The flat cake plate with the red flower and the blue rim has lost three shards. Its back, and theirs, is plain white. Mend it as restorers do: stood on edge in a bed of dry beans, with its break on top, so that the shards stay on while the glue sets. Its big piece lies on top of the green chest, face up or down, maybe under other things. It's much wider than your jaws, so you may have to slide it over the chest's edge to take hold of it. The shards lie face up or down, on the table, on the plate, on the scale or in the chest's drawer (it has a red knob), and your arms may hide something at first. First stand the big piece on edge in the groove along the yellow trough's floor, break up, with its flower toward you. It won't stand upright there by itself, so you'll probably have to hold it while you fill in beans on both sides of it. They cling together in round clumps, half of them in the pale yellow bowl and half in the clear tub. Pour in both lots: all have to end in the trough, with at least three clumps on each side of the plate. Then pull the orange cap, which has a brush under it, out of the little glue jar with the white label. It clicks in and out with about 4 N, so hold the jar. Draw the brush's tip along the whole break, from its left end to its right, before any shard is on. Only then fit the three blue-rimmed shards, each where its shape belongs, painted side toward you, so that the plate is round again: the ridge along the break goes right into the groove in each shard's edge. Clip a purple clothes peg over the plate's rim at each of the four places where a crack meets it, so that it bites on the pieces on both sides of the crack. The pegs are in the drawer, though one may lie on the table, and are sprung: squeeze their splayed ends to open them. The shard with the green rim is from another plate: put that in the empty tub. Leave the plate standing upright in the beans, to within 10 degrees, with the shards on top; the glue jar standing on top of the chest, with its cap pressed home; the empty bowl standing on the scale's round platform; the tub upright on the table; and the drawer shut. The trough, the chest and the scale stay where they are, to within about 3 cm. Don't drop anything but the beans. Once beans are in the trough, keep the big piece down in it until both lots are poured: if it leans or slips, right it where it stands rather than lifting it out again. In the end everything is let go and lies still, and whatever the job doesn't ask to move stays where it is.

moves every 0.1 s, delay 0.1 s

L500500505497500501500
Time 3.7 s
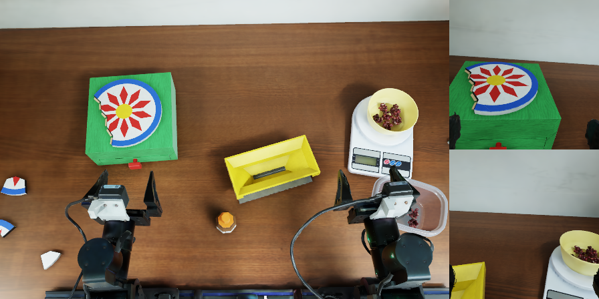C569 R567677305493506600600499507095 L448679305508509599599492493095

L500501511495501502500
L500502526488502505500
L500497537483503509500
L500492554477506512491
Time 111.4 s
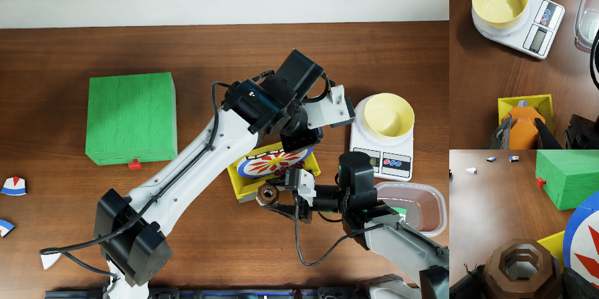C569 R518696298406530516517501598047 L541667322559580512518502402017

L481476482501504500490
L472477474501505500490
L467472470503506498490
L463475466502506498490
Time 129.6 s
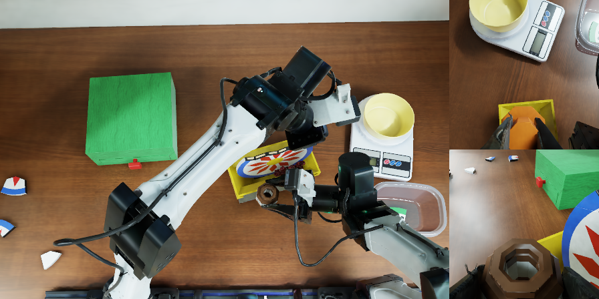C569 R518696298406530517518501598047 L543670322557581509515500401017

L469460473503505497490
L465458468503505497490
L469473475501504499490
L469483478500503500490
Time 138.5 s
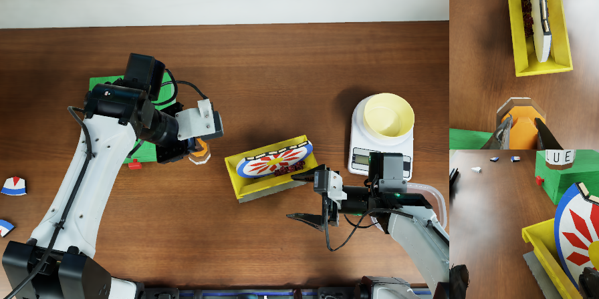C569 R530691296406530516517500599075 L481674319552585505517496402017

L452503551502489497490
L452503551502488497490
L452503551502488497490
L452503551501487497490
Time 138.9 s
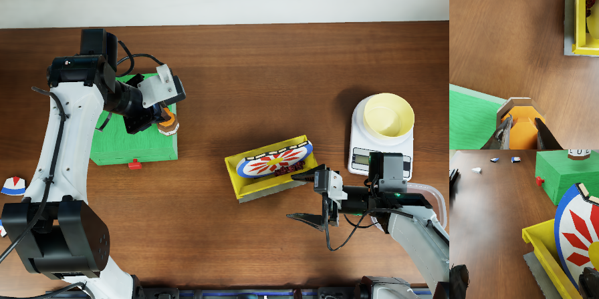C569 R530691296406530516517500599075 L464676338551585515532497405017

L451504551501487497490
L451505551501486497490
L457509545500487496490
L463512538500488496490
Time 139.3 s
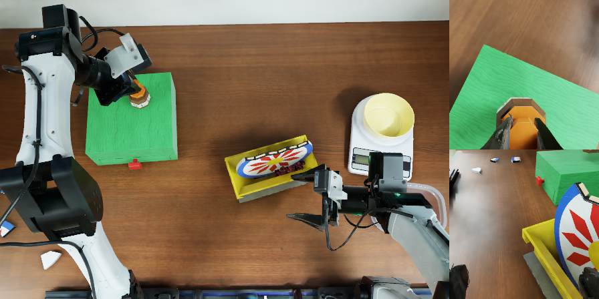C569 R530691296406530516517500599075 L444679358547585525548499412017

L479519522499492496490
L492524509499495496490
L500520503500498497490
L503519496497499496490
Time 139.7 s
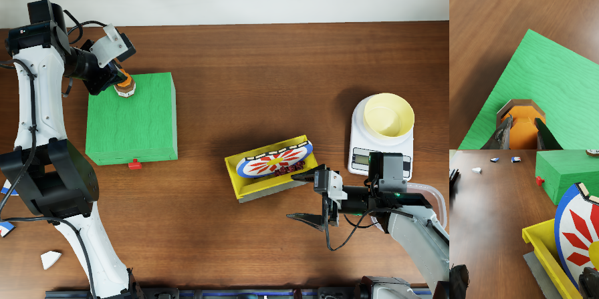C569 R530691296406530516517500599075 L438684364546584528553500415017

L503510496498499496490
L502507496498499497490
L502507496498498497490
L502507496498498498490
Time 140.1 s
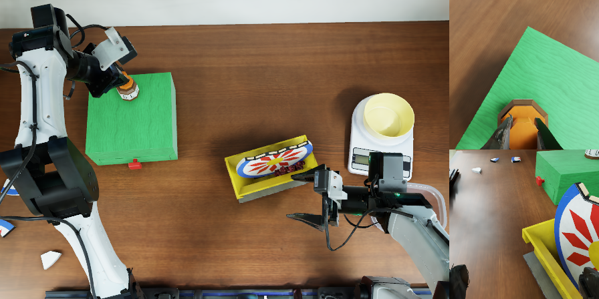C569 R530691296406530516517500599075 L439686364547584528552499415017

L501507495497499498490
L501508495497499498490
L501507496497499498490
L501507496
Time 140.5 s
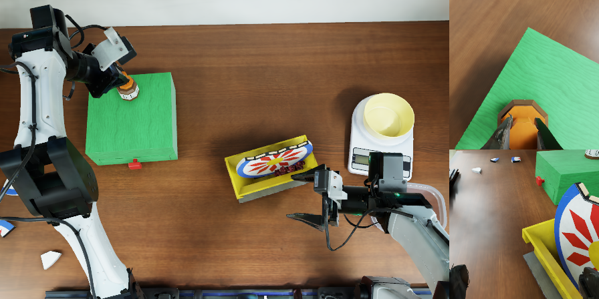C569 R530691296406530516517500599075 L439686364548583529553499415017

L502507497
L502507497
L501507497
L500507497
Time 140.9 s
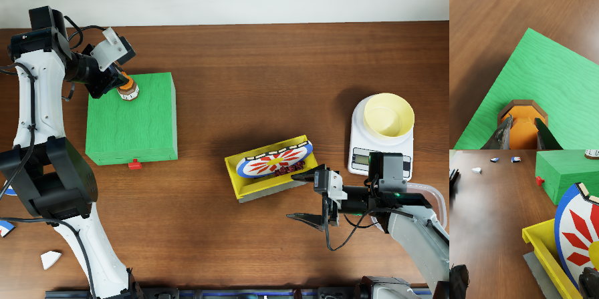C569 R530691296406530516517500599075 L439686364549582529554498416017

L500507497
L500506497498500501525
L500506497498500501525
L499504498498500501515
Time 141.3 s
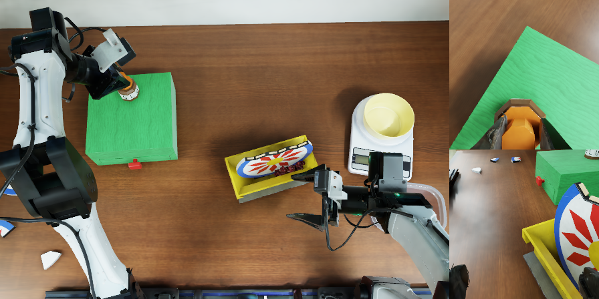C569 R530691296406530516517500599075 L439687363549583528554497416033

hold
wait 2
L496495500
L493490498
L487479496
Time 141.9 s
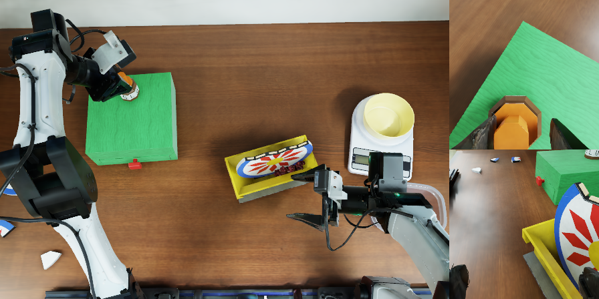C569 R530691296406530516517500599075 L439687362549583526554495416041

L482470494504500501500
L472477488505499503500
L466488480505498506500
L468492474504498507500
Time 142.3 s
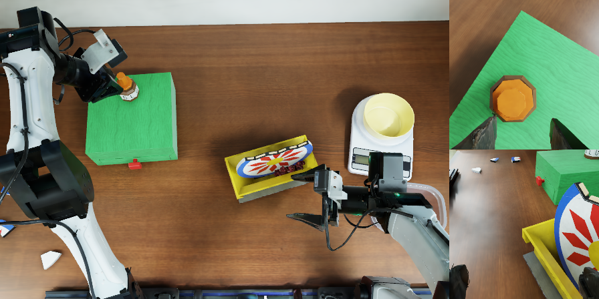C569 R530691296406530516517500599075 L434684358547585524556493417041

L469492471505499509506
L469493471506499510506
L468497470505499510500
L474497476504499509500
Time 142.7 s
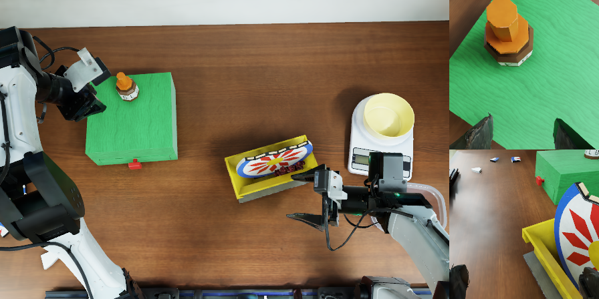C569 R530691296406530516517500599075 L424686349540588525559496420047

L474498476503500509500
L473500474503500509500
L468501471503499510500
L473498477503499508500
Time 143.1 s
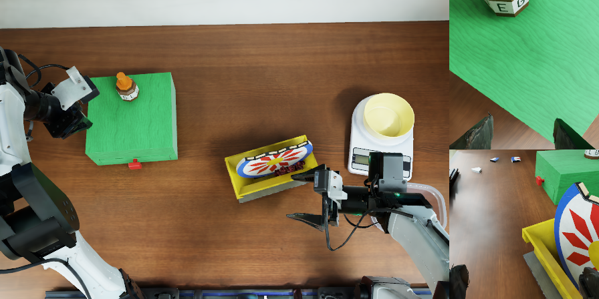C569 R530691296406530516517500599075 L416690340532592524562499421047

L474498476502500508506
L473500474502500509506
L469502470501500510500
L474499476502500509500
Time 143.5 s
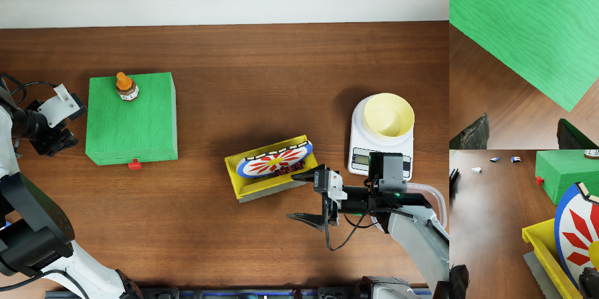C569 R530691296406530516517500599075 L406694330524594522564501423052

L474499476501500508500
L473501474500500508500
L469503470500500509500
L474500476501501508500
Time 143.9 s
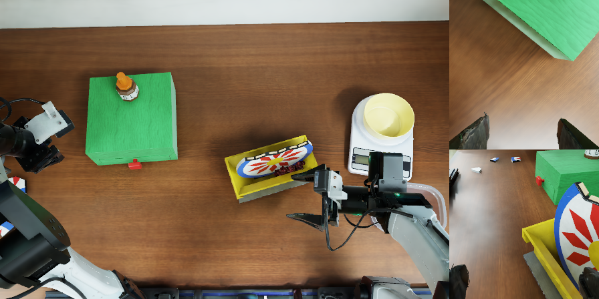C569 R530691296406530516517500599075 L397697322518596519566503425052

L474500476500501508506
L473501474499501508506
L469503470498500509500
L474501475499500508500
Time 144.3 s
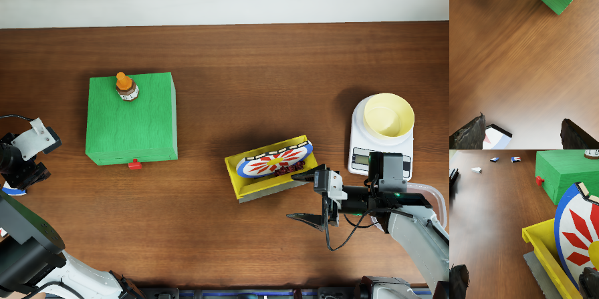C569 R530691296406530516517500599075 L390700314513598516567503426058

L474501475499501508508
L473503473498501507508
L469505469497500507500
L475504475497501506500
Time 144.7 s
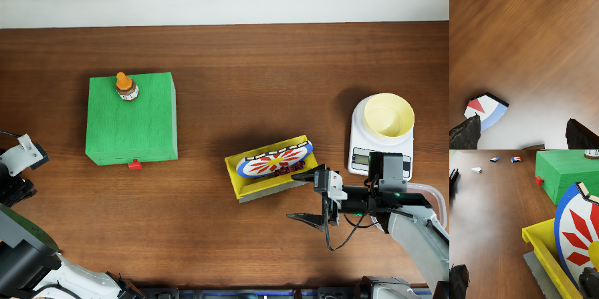C569 R530691296406530516517500599075 L382702306508599512569504427065

L476507474496501505500
L475511472495501505500
L471514468494501504500
L477515472494501503500
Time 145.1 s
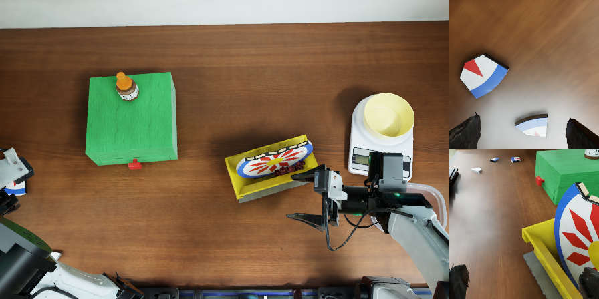C569 R530691296406530516517500599075 L373703298501600508570505428065

L480515477495501502500
L483512482496502502500
L484513483497501502500
L485511486498501502500
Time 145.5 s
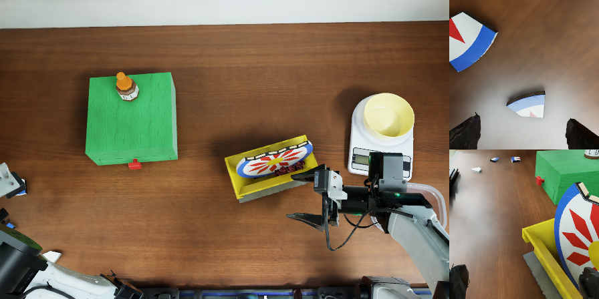C569 R530691296406530516517500599075 L367708291500600502570502429065

L488509487498501501500
L491508489
L492507492
L493507495
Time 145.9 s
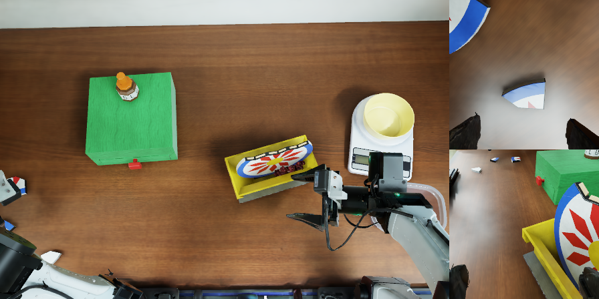C569 R530691296406530516517500599075 L365710287499600499570500429065

L494508498
L496510498
L498512497
L500510496
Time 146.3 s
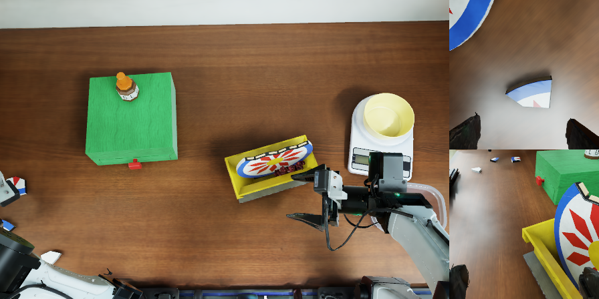C569 R530691296406530516517500599075 L363711287498600500570502429065

L500507496
L500505496
L499505497
L499505496
L499505497
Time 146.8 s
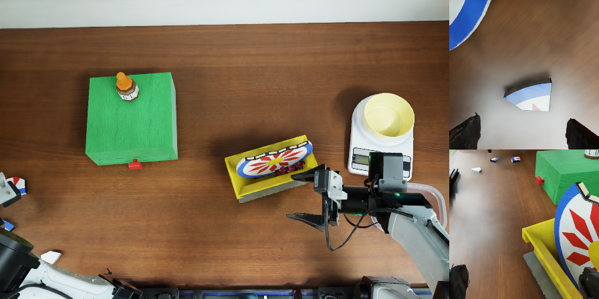C569 R530691296406530516517500599075 L363712287498600500570501429065

L500504497
L500503499
hold
hold
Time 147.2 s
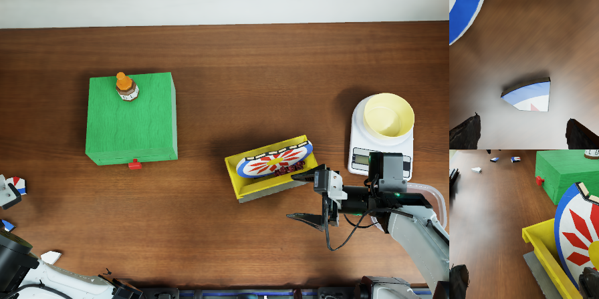C569 R530691296406530516517500599075 L363713286498600499570501428065

hold
hold
L500505500499499500500
L499509499
L499515498497499498500
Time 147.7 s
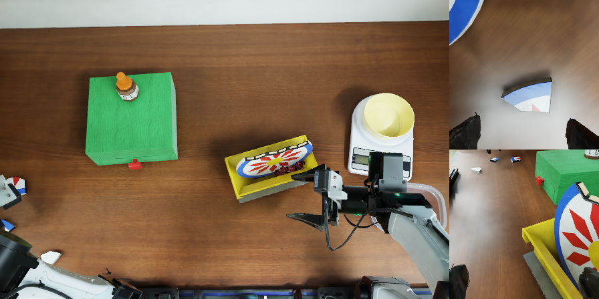C569 R530691296406530516517500599075 L363714287498600500569501428065

L499515498497499498500
L498512499497499499500
L497508499
L497506500498499500500
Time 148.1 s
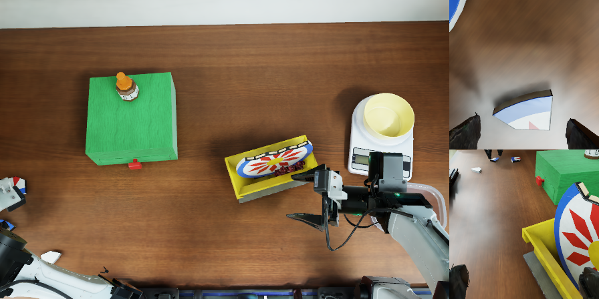C569 R530691296406530516517500599075 L363720286501600497569498428065

L499507499
L499506499
L498505500499499500500
L499506500500499499500
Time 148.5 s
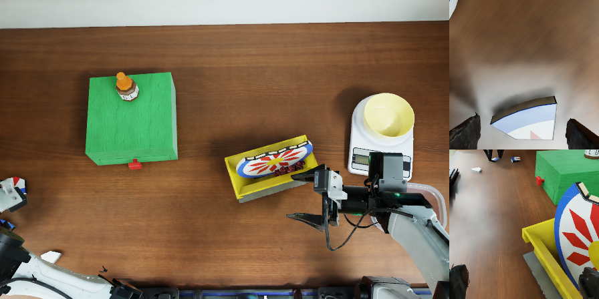C569 R530691296406530516517500599075 L363722286502600497569496428065

L499506500
L498503500
hold
hold
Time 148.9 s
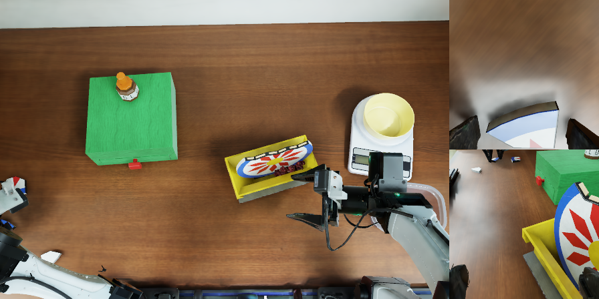C569 R530691296406530516517500599075 L363724286503600496570495428065

hold
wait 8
L500499501500500500474
L499499501500500500474
L499499501500500500488
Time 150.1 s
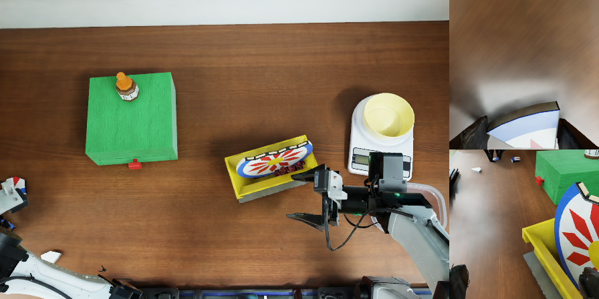C569 R530691296406530516517500599075 L362724286503600496570495428049

L500499501500500500494
L500499500500500500494
L500499500500500500494
L500499501500500500504
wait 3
L499493501501500501500
L499486501501500502500
L500472501502500504500
L501458502503500505500
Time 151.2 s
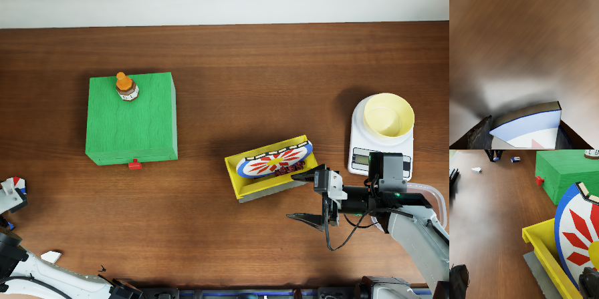C569 R530691296406530516517500599075 L363724286503600496570495429046

L520453507508499512500
L537454514513499519500
L562464515516499518500
L575474517519499515500
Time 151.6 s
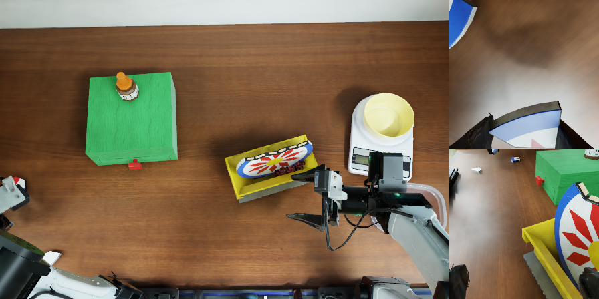C569 R530691296406530516517500599075 L369712287490599504570510429046

R495499501498499499500 L578481515522498511500
R490497501497498498500 L577482514525497508500
R475491505493497496495 L576482514527497503500
R463486507490495495495 L576484514529498500500
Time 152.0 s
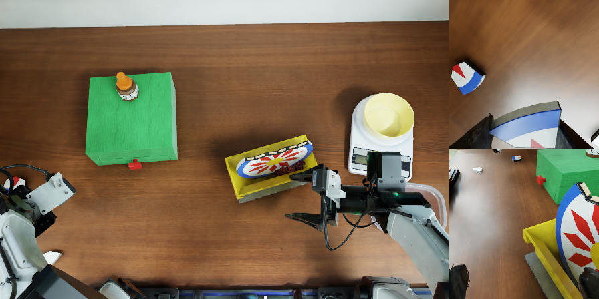C569 R528691296406531514515502599074 L394704292475593528565538434046

R448480510484495493491 L576485515531499495500
R440479512480496491494 L576486515532500491500
R434483515478499490491 L575487514531500485500
R432486516479501489493 L574487513530501481500
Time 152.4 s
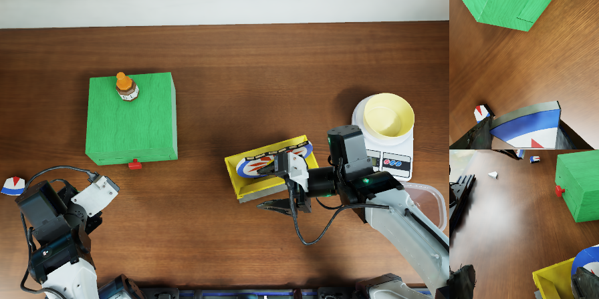C569 R510684299407538499503511599064 L419697298477578559562558447046

R431491516480502489491 L569489511527501477500
R430494517481503489494 L562491509524501475500
R431500515482503489486 L548495506518498477500
R432503514484503489489 L537498504514497479500
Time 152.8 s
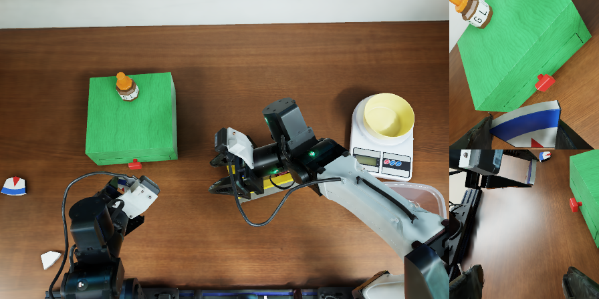C569 R486679304412546487501529596051 L445690303501557582568560458046

R441503512487503490495 L520501503509495484500
R450503510489502491500 L510503501505494489500
R465502507493502494500 L501505500503495494500
R475502505496502496500 L498506499502496497500
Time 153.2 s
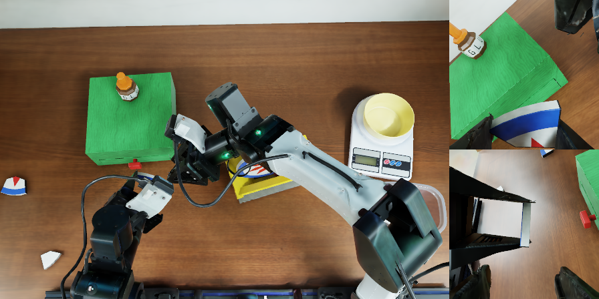C569 R468680308417552480505542590043 L454688305511547587577551462046

R486502501498501497500 L496506499501496499500
R491502500 L496505499501497500500
R494502498 L496505499501497500500
R495503498 L496505499501497501500
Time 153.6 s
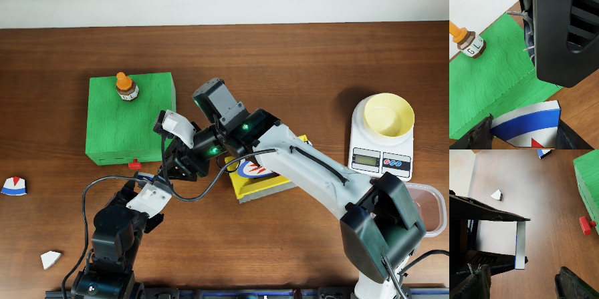C569 R464680309418553480507544589043 L454688305511547588579550464046

R495503498 L497504499
R495503497 L498502500
R496502498
R497501499
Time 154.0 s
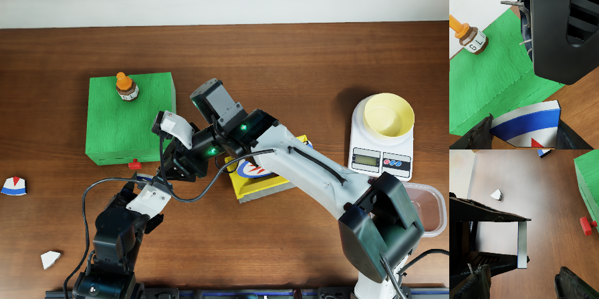C569 R463680309418554480507544589043 L453689305508546588579550466046

hold
hold
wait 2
R495502499
R490503498501498501500
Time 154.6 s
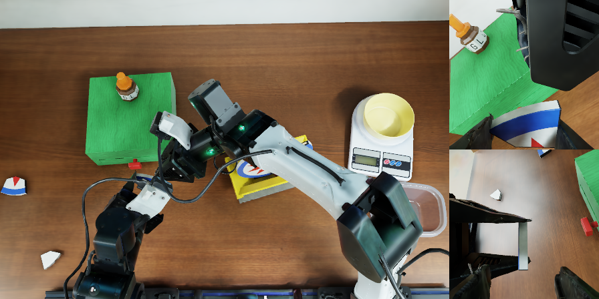C569 R463680309418554480507544589043 L453689305508546588579551466045

R486506497
R485506498
R489504499
R491503500
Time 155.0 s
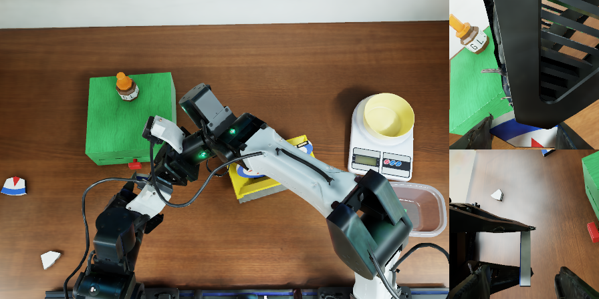C569 R459683307419554478505544589043 L453689305508546588579551466045

R492502501
R492503501
R492503500
R492504500501501501500
